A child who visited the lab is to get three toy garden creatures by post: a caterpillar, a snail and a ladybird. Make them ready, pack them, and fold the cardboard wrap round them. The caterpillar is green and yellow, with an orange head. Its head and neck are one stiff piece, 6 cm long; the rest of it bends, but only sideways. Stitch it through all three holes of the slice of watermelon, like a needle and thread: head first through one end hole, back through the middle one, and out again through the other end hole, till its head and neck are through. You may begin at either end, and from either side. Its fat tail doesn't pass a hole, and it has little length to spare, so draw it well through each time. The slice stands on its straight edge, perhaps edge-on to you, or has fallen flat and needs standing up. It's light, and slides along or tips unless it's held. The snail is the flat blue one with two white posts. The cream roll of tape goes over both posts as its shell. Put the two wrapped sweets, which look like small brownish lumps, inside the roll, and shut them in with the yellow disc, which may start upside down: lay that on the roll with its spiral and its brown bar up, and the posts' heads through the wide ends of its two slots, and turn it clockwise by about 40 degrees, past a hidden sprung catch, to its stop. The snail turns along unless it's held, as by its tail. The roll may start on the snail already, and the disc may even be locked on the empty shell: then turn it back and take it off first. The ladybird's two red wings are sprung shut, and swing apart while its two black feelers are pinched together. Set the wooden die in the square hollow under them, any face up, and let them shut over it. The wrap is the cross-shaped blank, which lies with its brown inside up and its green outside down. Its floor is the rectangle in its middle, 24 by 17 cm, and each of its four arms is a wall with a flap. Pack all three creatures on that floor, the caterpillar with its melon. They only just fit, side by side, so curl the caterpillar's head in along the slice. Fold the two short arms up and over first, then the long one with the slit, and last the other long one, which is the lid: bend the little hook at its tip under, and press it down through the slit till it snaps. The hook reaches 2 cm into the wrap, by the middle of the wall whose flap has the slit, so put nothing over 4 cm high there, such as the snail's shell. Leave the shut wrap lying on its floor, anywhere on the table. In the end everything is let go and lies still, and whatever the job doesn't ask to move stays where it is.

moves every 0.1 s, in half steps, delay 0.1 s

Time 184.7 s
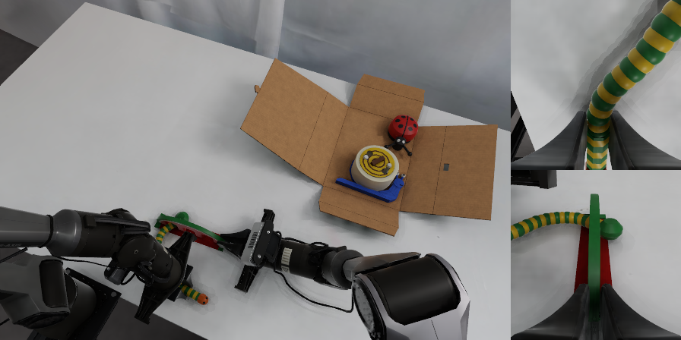C561 R480676310412535533535499594008 L464679287523597490539500592015

L490502507502492499490
L493502503
L493502503
L495502502
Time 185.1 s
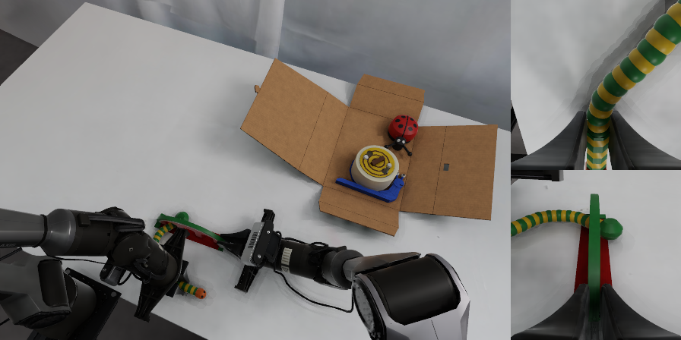C561 R480676310412535533535499594008 L463679288523597491534500594015

L494502501504500500514
L494502501504500500512
L494502501502498499508
L494502501
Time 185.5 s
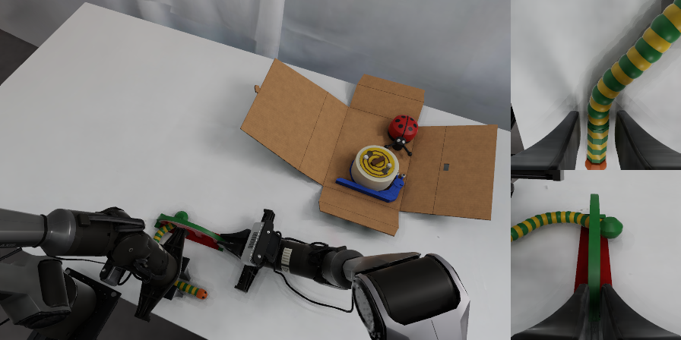C561 R480676310412535533535499594008 L463679288523597492533500594025

L495502502
L496500500
L492476501505512496500
L486450504505522491500
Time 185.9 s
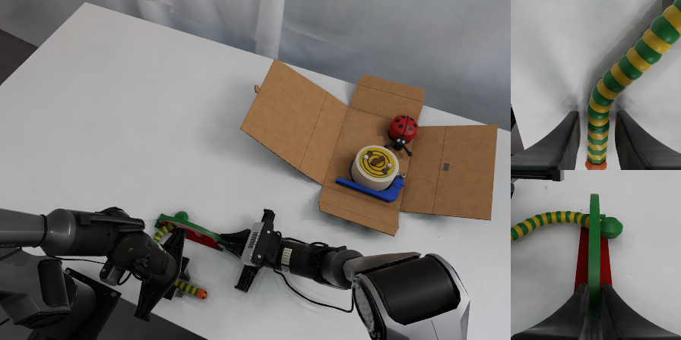C561 R480676310412535533535499594008 L463678288524597492534499594026

L486458502511548491500
L490476502520570491500
L496492502525584493500
L500496504527588492500
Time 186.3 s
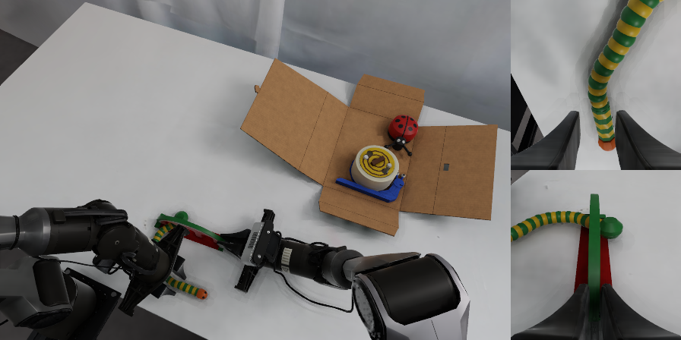C561 R480676310412535533535499594008 L461673288526596490556493582026

L500496504527588492500
L500496504528588490500
L499496503526588490500
L501496502526590490500
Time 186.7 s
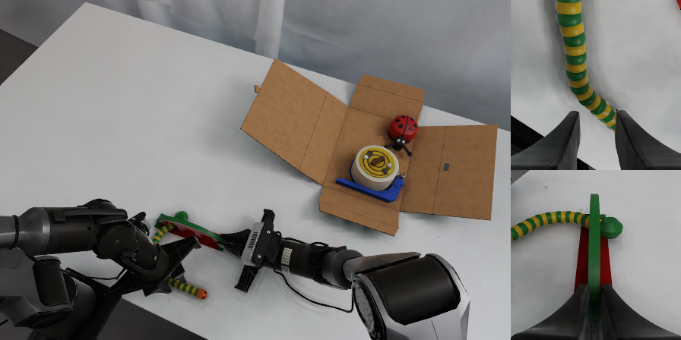C561 R480676310412535533535499594008 L461673289526596490587481545026

L501498502527588492500
L502498504526588490500
L502496504528588490505
L502496504528590490505
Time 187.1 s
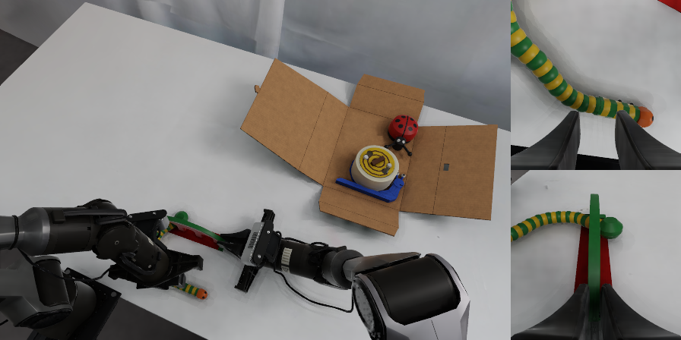C561 R480676310412535533535499594008 L461673289525596490597474497027

L502498504527588492500
L502498504527588492500
L502496504526588490500
L501498502526590490500
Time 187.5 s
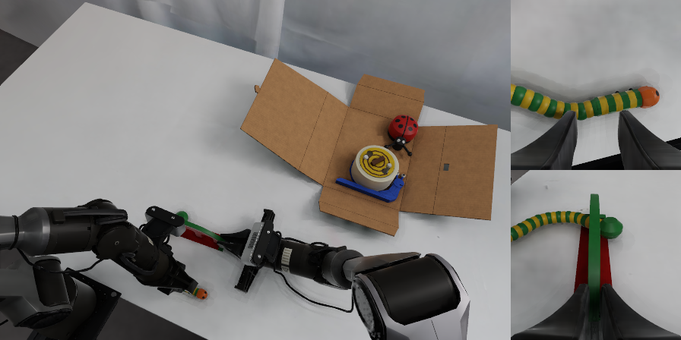C561 R480676310412535533535499594008 L461673289525596490578474444030

L501498502526590490500
L501498502527588492500
L499498503527588492500
L499498503527588492500
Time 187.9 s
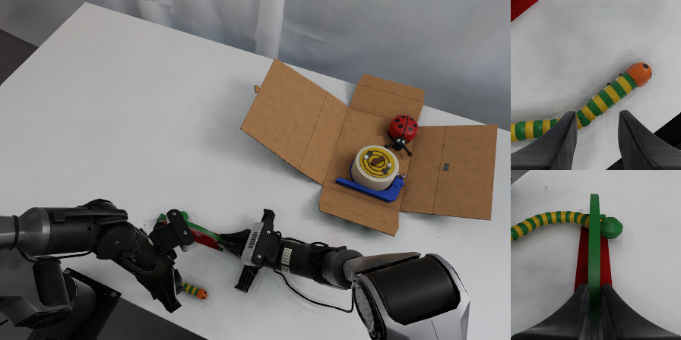C561 R480676310412535533535499594008 L461673289524596490546479414030

L501498502525588491500
L501496502525588491500
L501500502525590493500
L501502502525588491500
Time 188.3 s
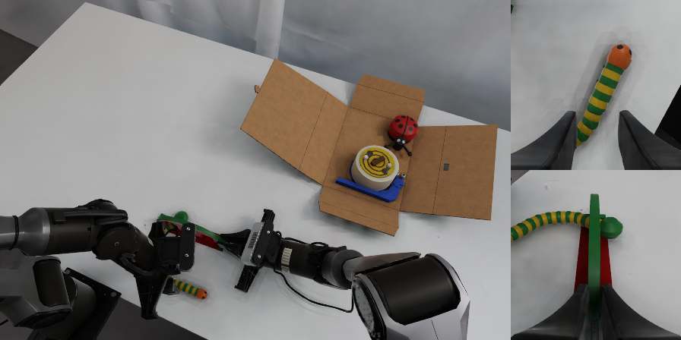C561 R480676310412535533535499594008 L461673289524597490499490401030

L504526500519560494500
L508552499512534497500
L506544499505512498500
L504524500
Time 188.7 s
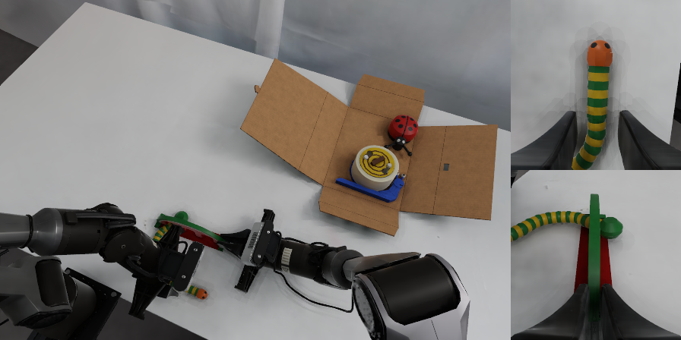C561 R480676310412535533535499594008 L462677289523597490467498406030

L500510500
L497506499
L495506498
L495506498
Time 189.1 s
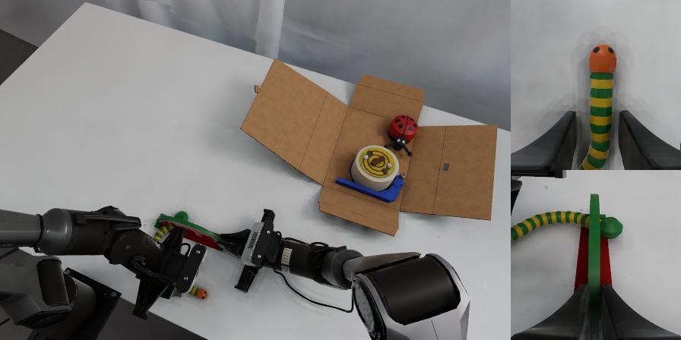C561 R480676310412535533535499594008 L463679289524597491465499406030

L495506498
L495506498
L495506498
L495506498
L495504498
L497502497
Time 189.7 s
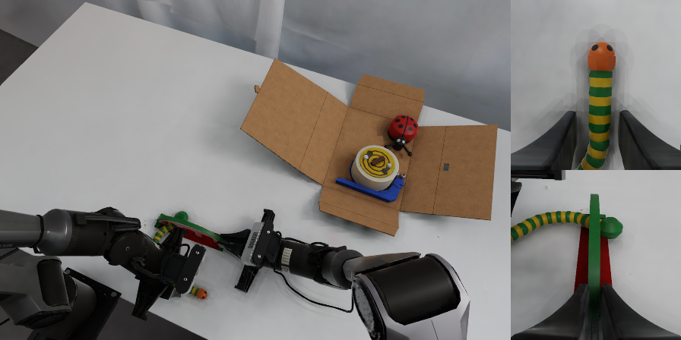C561 R480676310412535533535499594008 L462679289524597491465500406030

hold
hold
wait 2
L500500500500498500492
L501500502500498500492
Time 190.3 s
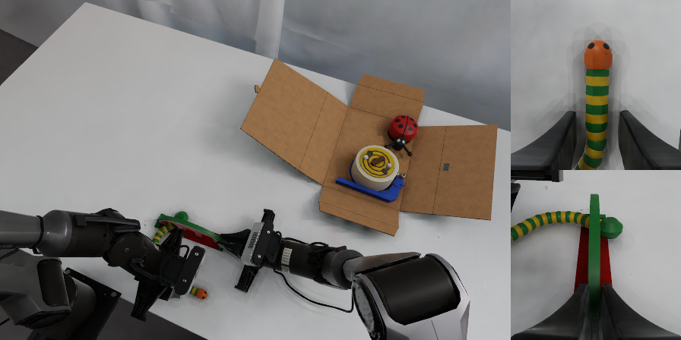C561 R480676310412535533535499594008 L462680289524597491465500406027

L501500502500498500485
L500500500500498500486
L500500500500498500489
L500500500500498500490
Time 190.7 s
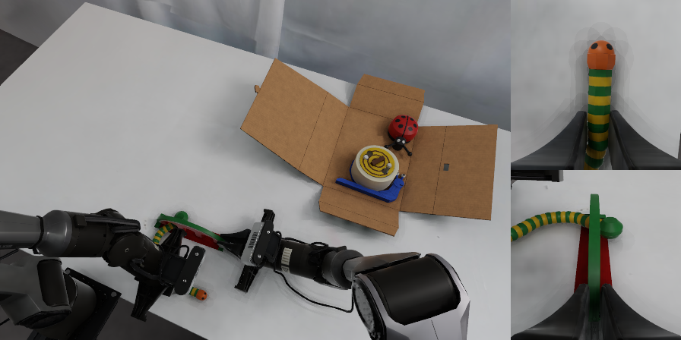C561 R480676310412535533535499594008 L462680289524597491465500406015

L498500501500500500494
L498500501500500500494
L498500501500500500494
hold
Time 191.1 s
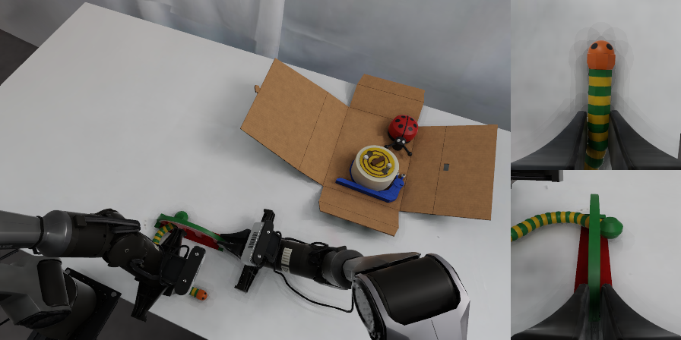C561 R480676310412535533535499594008 L462680289524597491465500406015

L498498505500482500490
L500496511498466501490
L498496514498454501490
L498494514500452500490
L498494516500452500490
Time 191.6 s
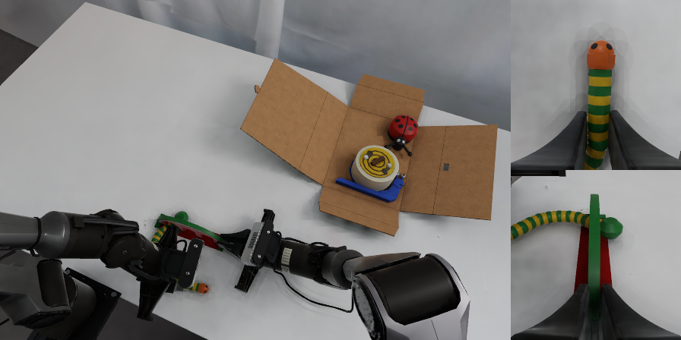C561 R480676310412535533535499594008 L462679290525597494483499401015

L501494517501452497490
L504494518501452497490
L504494518501450497490
L504494518501450497490
